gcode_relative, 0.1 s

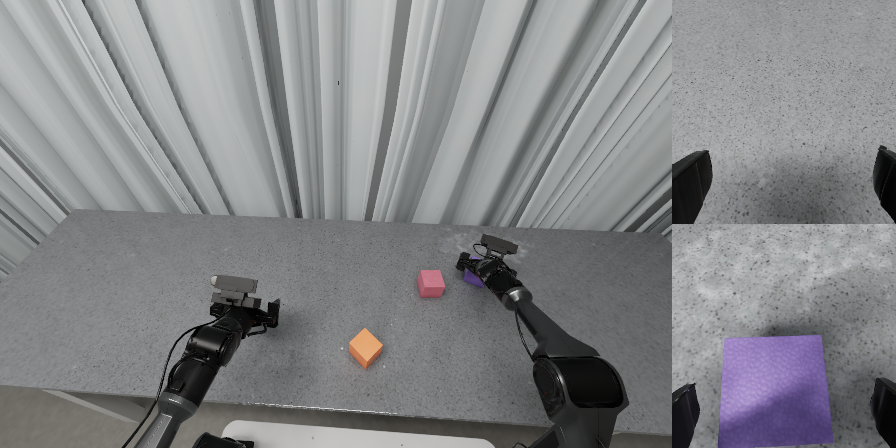R 477 -361 67, 60 -32 -74, -45 -89 2, 99. L 284 274 159, 76 -9 -64, -11 -99 1, 98. Camera -52 62 780, 70 4 -71, 5 -100 0

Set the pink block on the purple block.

T1 G91 G1 X-7.5 Y2.9 Z6.6 A0.0 B0.2 C0.1 S99.8
T2 G91 G1 X0.0 Y0.0 Z0.0 A0.0 B0.0 C0.0 S99.8
